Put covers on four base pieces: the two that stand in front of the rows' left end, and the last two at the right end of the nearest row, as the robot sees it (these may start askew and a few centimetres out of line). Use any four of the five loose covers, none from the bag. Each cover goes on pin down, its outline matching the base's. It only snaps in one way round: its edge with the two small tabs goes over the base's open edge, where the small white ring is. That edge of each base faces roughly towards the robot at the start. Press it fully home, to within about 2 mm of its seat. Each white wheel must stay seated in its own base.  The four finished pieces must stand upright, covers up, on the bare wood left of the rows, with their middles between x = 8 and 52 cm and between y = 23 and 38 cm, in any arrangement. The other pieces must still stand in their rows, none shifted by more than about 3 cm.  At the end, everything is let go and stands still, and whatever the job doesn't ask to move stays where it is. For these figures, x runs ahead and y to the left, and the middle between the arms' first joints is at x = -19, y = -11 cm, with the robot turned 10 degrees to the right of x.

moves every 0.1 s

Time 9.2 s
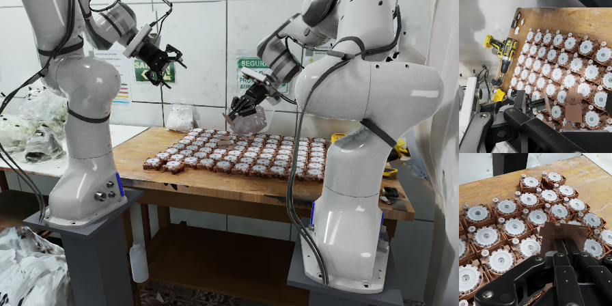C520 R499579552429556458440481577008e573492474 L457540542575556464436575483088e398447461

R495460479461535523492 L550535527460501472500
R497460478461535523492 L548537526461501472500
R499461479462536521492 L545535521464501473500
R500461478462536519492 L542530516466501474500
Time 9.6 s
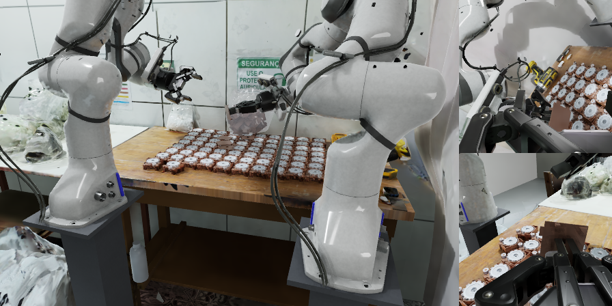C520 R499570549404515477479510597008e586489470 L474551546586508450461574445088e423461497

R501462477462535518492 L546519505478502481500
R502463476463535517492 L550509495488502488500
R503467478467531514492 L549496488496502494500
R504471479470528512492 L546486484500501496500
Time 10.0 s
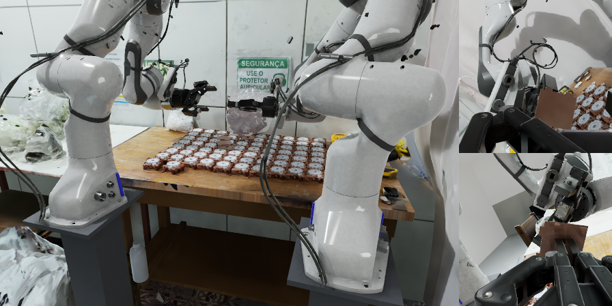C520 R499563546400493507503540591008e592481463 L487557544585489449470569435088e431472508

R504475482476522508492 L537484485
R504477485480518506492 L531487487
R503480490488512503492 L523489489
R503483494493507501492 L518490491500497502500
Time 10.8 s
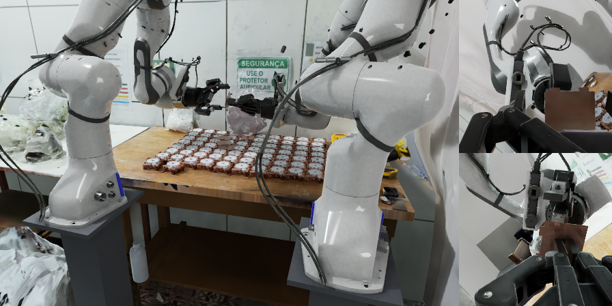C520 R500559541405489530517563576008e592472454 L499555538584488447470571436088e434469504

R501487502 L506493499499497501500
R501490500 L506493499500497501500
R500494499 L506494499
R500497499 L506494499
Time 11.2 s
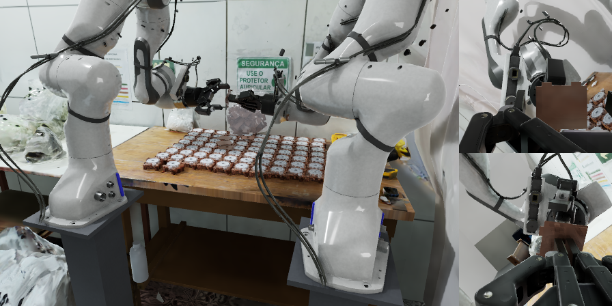C520 R500556541406490531518562576008e590469452 L499554538584488448470571436088e433469504

L505494499
L503495499
L502497499
hold
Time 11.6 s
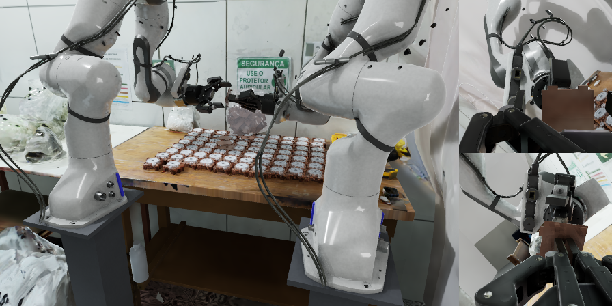C520 R500556541405490531518562576008e590469452 L501552538585489449471571435088e432467502

hold
hold
L500502501
hold
hold
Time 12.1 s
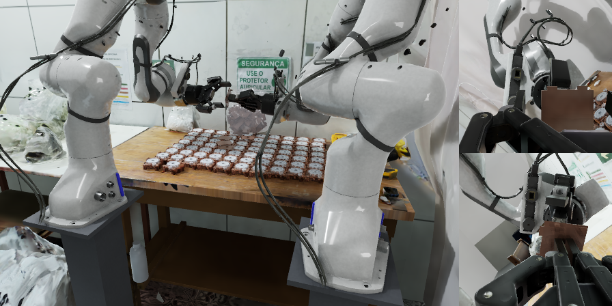C520 R500556541405490531518562576008e590469452 L500552537586489449471570435088e432467501

hold
hold
hold
hold
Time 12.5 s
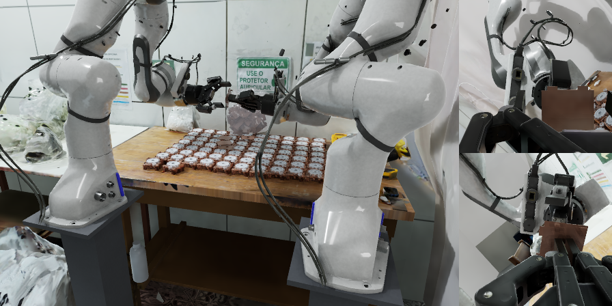C520 R500556541406489531517563576008e590469452 L500552537586489449471570435088e432467501

hold
hold
hold
hold
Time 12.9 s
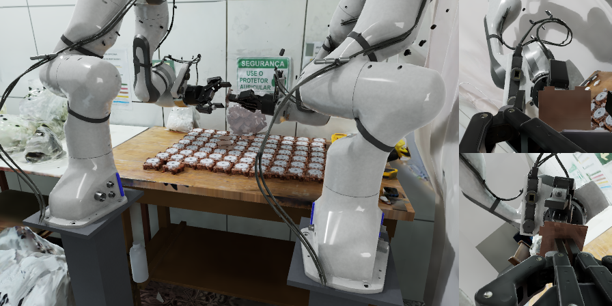C520 R500556541406488531517563576008e591469452 L500553537586489449471570435088e432467502

hold
hold
hold
hold
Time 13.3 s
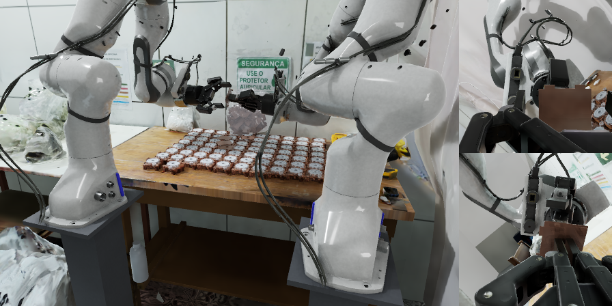C520 R500556541406488531517563576008e591469452 L501553538586489449471570435088e433467502

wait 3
L499500500499500500500
L498500501
hold
hold
L498499501
L499498501
L499498501
L498498501
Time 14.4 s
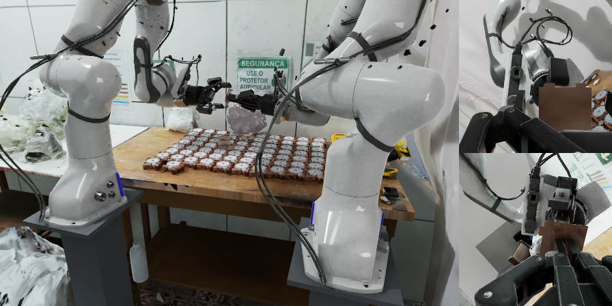C520 R500556541406488531517562576008e590469452 L501553538586489449470570435088e433467502

L498499501499500500460
L498499501499500500460
L499499501499500500460
L499499500499500500460
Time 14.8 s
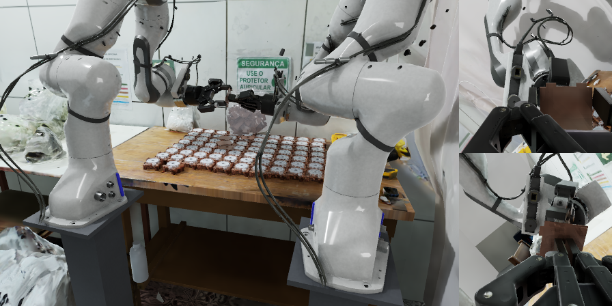C520 R500556541406488531517562576008e590469452 L500553538586489450470570435061e433467502

L500499500499500500460
L500499499500501500460
L500499499500501500460
L500499499500501500460
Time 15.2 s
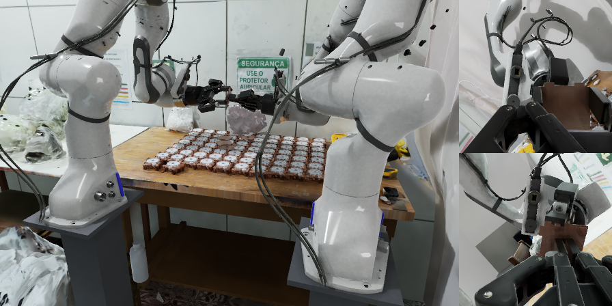C520 R500555541406488531517562576008e591469452 L500553538586489450470569434056e433467502

hold
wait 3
R500501499500500499514
R500501499500500499512
R500501499500500499511
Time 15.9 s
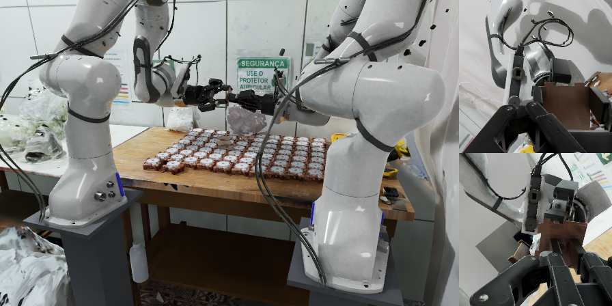C520 R500556541406488531517562576020e590469452 L500553538585488449470570434056e433468502

hold
L499503498
L499503498
L499503499
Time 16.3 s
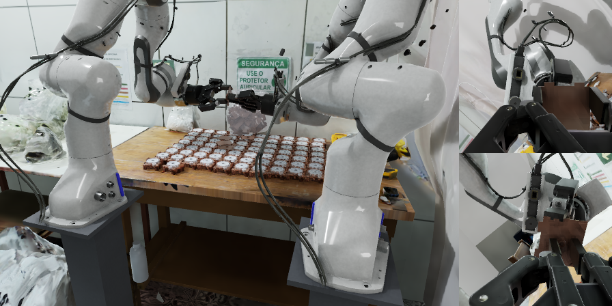C520 R500556541406489531517562576020e590469452 L500552538585488449470570435056e433468502

L500502499
L500502499
L500502500
L500502500
L500502500
R508500497500501500525 L494503503
R517501495500501500525 L488503507
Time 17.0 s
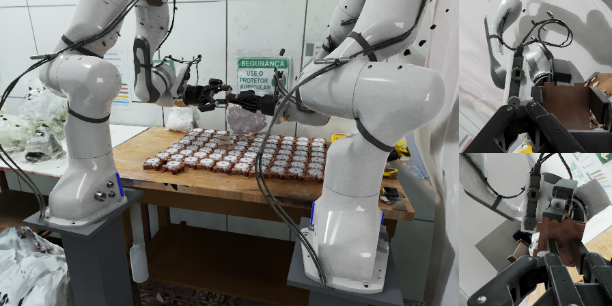C520 R500556541406489531518562576023e590469452 L500553538585488448470569435056e433468503

R533501490500500500521 L474506511
R547500486500500501512 L463509514
R564490489497499495500 L456513509509505509490
R575482494494498488500 L454516502518511517490
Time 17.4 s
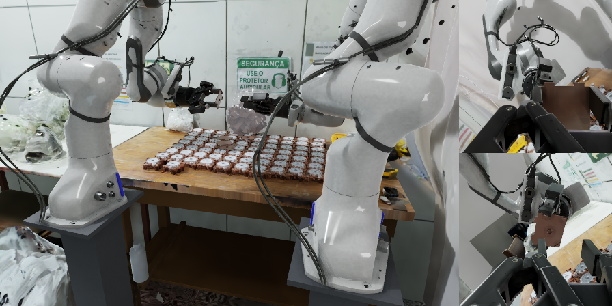C520 R515559540405494532522561576045e593467448 L489557540585495447464568436056e429467504

R581471501491496481500 L449521494527518526490
R581462505490495477500 L447522488533521532490
R580457509489494474500 L444522483536523535490
R578457510488494474500 L443521480537523535490
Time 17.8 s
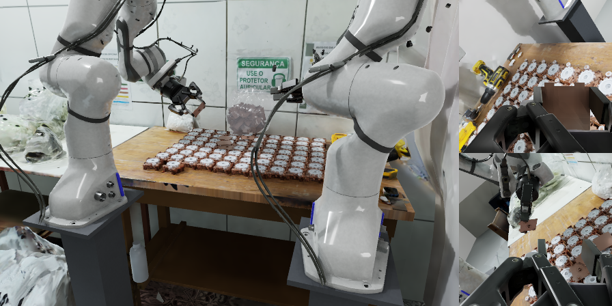C520 R542552543406520528534559573045e588458437 L470567538564540435429564469056e426460495

R578460511488495474500 L442522476536522535490
R579464512488495475500 L442523473535521535490
R579468513488496477500 L442523471535521534490
R578471514488496478500 L443522470535521533490
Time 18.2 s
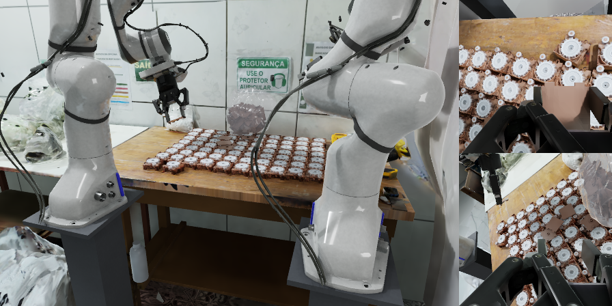C520 R567540546417551521549552570045e584454431 L449577534522581446406532510056e417450478

R570476514488496481500 L452523470531518529490
R562480514489496483500 L462524470528516525490
R547487514490497488500 L476532470519510514490
R536493513491497492500 L486539471511505506490
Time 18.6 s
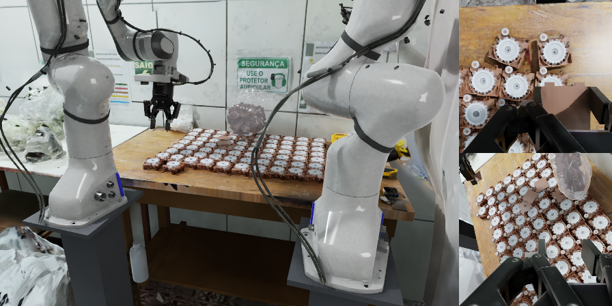C520 R586532549430569515559544568045e586455432 L437585528490594468405501531056e406447465

R521500510493498497500 L492538476505501501490
R510505507494498501500 L494533482
R503507504495499503500 L497521489
R500508502495499504500 L499512495
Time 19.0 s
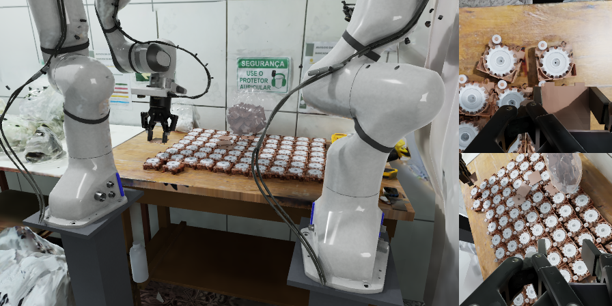C520 R590531551432572514560543568045e588457435 L435594523490595471405500532056e407447466

R500507501495499504500 L500506497
R500506501495499503500 L501503498
R500505502496500503500 L501503497
R500504502498500502500 L501503497
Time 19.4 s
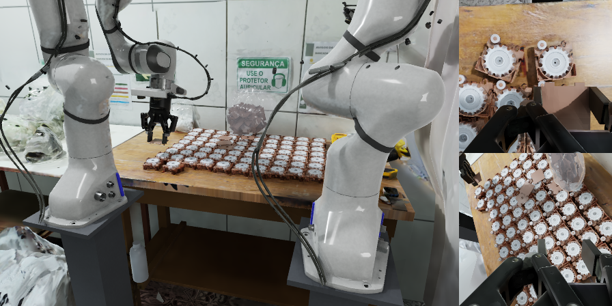C520 R590532551430571511558547566045e590458436 L435595523490595471405499532056e407447466

R500502501 L501503497
L501502497
R499498499 L502501498
R499498499 L502500499
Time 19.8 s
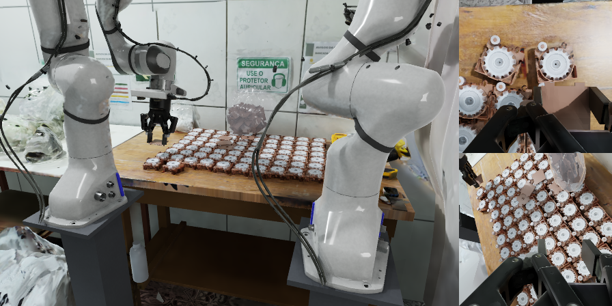C520 R590533551430570510557548566045e591459438 L435595523489595471405499532056e407447466

R499499498
R499499498
R500500498
R500500498
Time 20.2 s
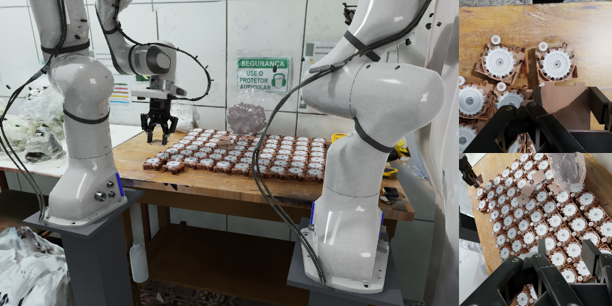C520 R590533551430570510557548566045e591459438 L435595523489595471405499532056e407447466

R500500498
R500500498
R500500498
R500500498
R499500498
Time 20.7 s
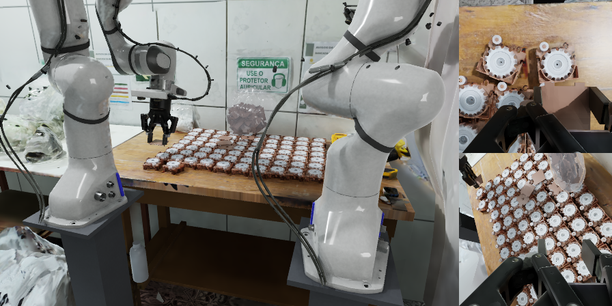C520 R590532551430571510558548566045e591459437 L435595523490595471405499531056e407447466

R499501498
R499501498
hold
hold
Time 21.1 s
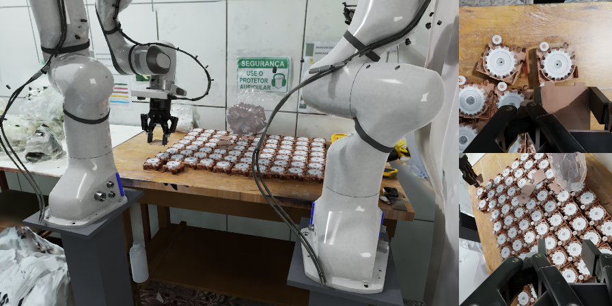C520 R590532551430571510558548566045e590459437 L435595523490595471405499531056e407447466

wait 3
L499502498500499499490
L499504495
L497506489500498500490
L494508484499497500490
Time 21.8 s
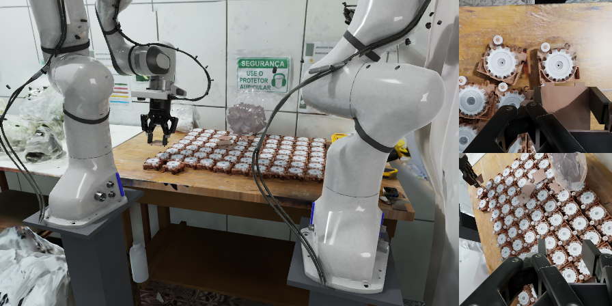C520 R590532550430571510558548566045e590459437 L435596522490595471405500531056e407447466

L493509480500495500490
L492509478500494500490
L493508477500493499490
L493507478501493499490
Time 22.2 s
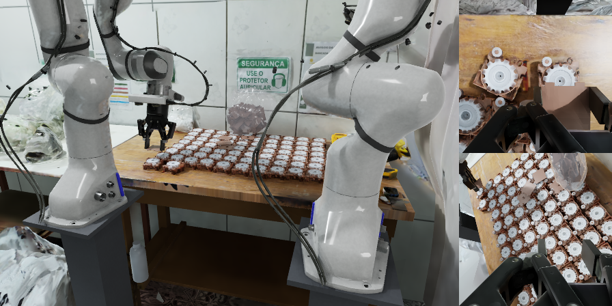C520 R590532550430571510558548566045e590459437 L434599517491595469404499527056e407447466

L494507480501494499490
L494507482501495499490
L495508486501495499490
L495508489501496499490
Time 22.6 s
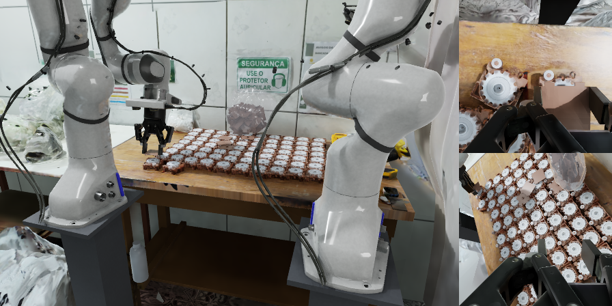C520 R590533551430571510558548566045e590459437 L433602512492595469403499523056e406447466

L496509492501497499490
L496511494
L496511496
L496512497
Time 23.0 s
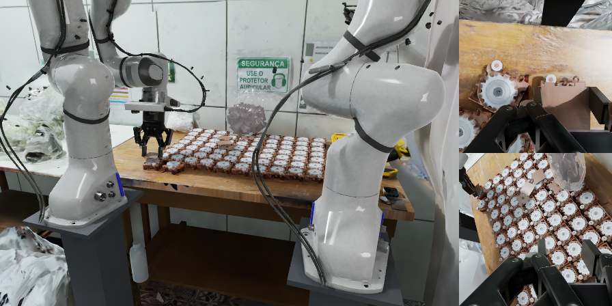C520 R590533551430571510558548566045e590459437 L433604511494595470402500520056e407447466

L496510498
L497508498
L497507497
L498505498
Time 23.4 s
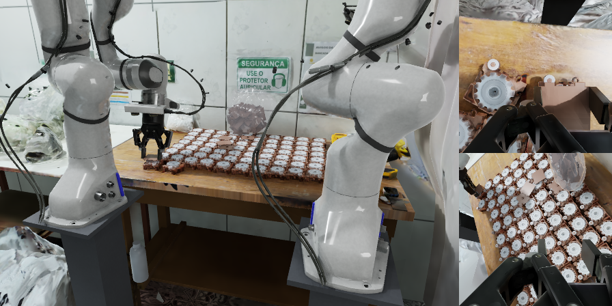C520 R590533551430571510558548566045e590459437 L432605511494595470402499519056e409447468

L499505498
L499505498
L498509496
L496513495
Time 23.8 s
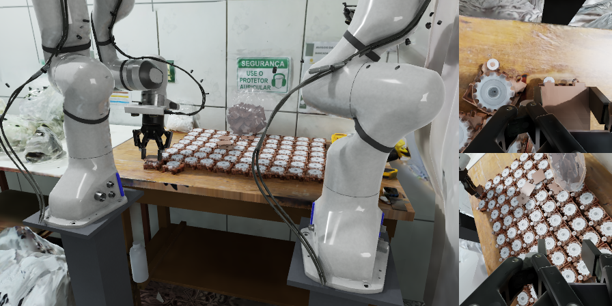C520 R590532551430571510558548566045e590459437 L432606511494595470402500519056e409447468

L495515494
L493516493
L493513493
L494510493
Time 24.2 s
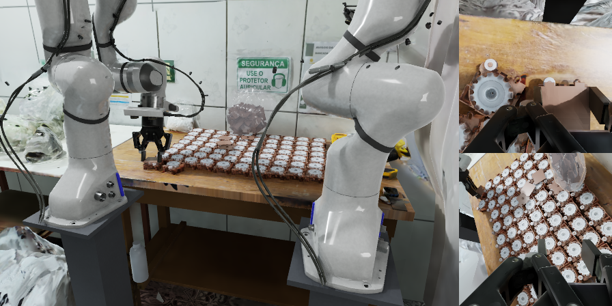C520 R590532551430571510558548566045e590459437 L432608511495595470402501518056e411447470

L494510493
L494510493
L494510493
L494510493
L494510493
L494510493
L496507495
L498504497
L499495499
L500486500
L500473500
L499461499
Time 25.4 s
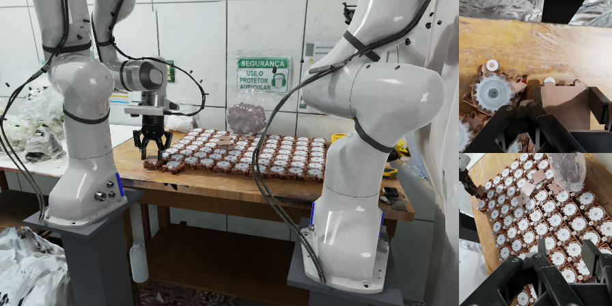C520 R590532551430571510558548566045e590459437 L432605511494595470402500520056e408447467

L485455503
L470453506
L447464511500500500490
L431476514500501501490
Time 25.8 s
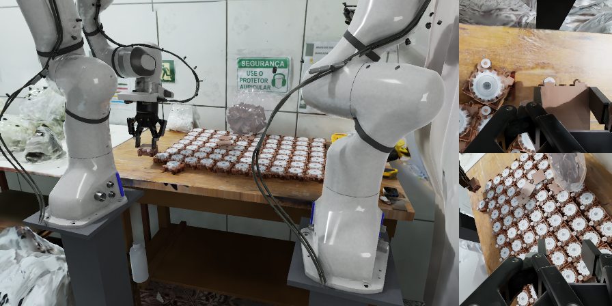C520 R590532551430571510558548566045e590459437 L425595514494595470402500520056e398446458

L426489515
L427497513499504501490
L445511509498504501490
L461523506498504502490
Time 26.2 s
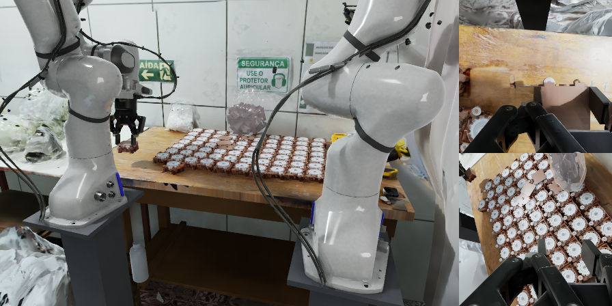C520 R590532551430571510558548566045e590459437 L409594518496596471402502520056e393447455

L476529504498504503490
L483531503498504504490
L489526502498504503490
L493521502498503502490
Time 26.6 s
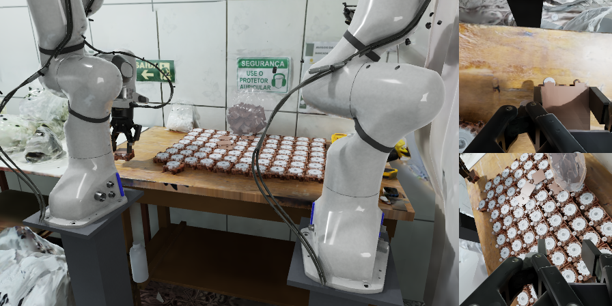C520 R590532551430571510558548566045e590459437 L404602518494595471402501521056e399447464

L494516503499503501490
L495512503499503501490
L495510503
L496509502
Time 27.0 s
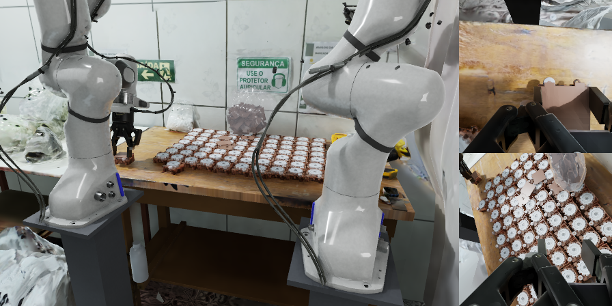C520 R590532551430571510558548566045e590459437 L403606518493595471402500521056e403447469

L496509502
L496509502
L496507502
L496505502
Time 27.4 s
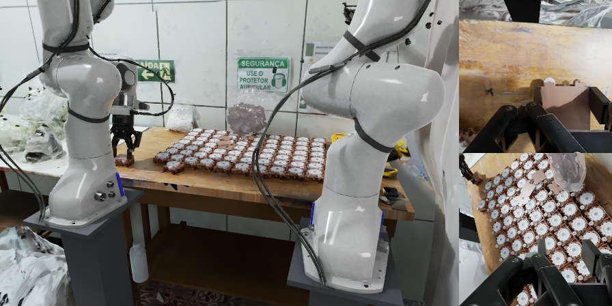C520 R590532551430571510558548566045e590459437 L403608518493595471402500521056e405448472

L497503502
L497503502
L497503501
L497503501
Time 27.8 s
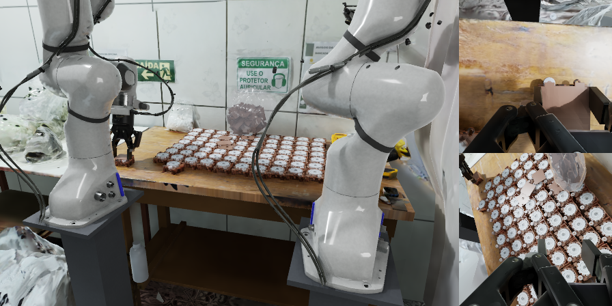C520 R590532551430571510558548566045e590459437 L403608518494595471402500522056e405448472

L497503501
L497503501
L497503501499502500532
L497503501499502500532
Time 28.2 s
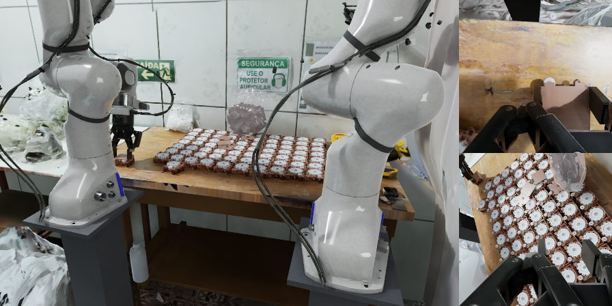C520 R590532551430571510558548566045e590459437 L403608518494595470402500522060e405448472

L497503500499501501532
L497502500499501501525
L498501500499501500516
L499500501500501500506
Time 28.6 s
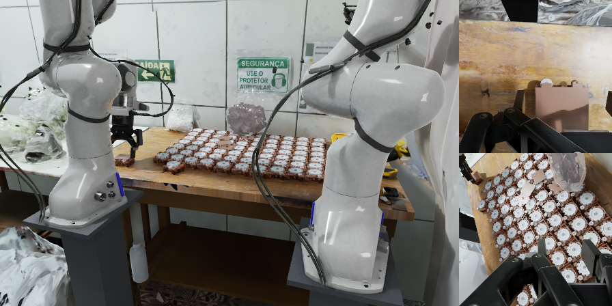C520 R590532551430571510558548566045e590459437 L402608518493595470403500523089e406448474

hold
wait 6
L501493499
L501486499
L501474499
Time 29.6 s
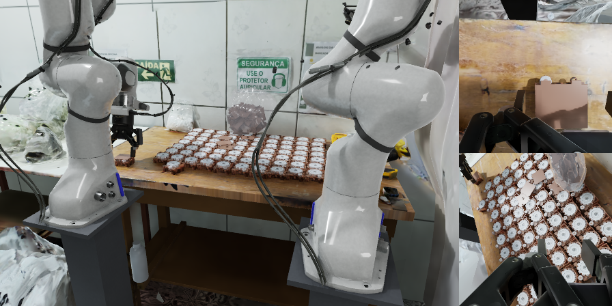C520 R590533551430571510558548566045e590459437 L402608519493595470403500524089e406448473

L501462498
L513456502500496500500
L525453507502494500500
L544463514504491501500
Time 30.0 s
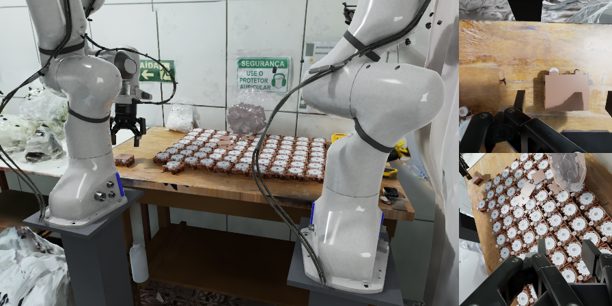C520 R590533551430571510558548566045e590459437 L406599521494595471403501524089e399447463

L557474518506489502500
L570485521506487502500
L577492523505486502500
L579496528506486502500
